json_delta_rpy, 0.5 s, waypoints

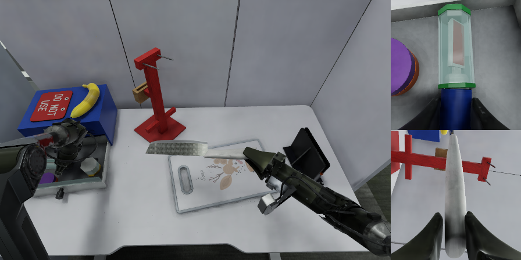R 279 -132 246, 68 74 -3, -9 13 99, 19. L 380 468 35, 3 51 -86, 100 -4 0, 27. Camera -11 -10 699, 63 2 -78, 1 -100 -2

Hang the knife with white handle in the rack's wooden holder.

{"right": {"position": {"x": 0.0, "y": 0.0, "z": -0.1}, "rotation": {"roll": 0.0, "pitch": 0.1, "yaw": 0.0}, "grip": 0.00}, "left": {"position": {"x": -1.7, "y": -0.2, "z": -3.4}, "rotation": {"roll": 0.0, "pitch": 0.5, "yaw": 0.1}, "grip": 0.42}}
